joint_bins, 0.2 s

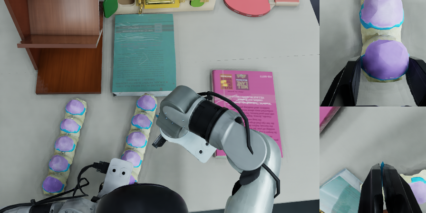R joints -121 -38 107 15 -52 -72 22, 307 -87 93, 21 -15 -97, -73 64 -25, 3. L joints -41 43 -61 -46 -98 25 86, 212 33 33, 61 -20 -76, -31 -95 1, 45. Camera 17 -2 854, 42 -5 -91, -3 -100 5

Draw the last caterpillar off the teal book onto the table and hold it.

128 128 128 128 128 128 128 0 127 130 118 132 135 121 122 123
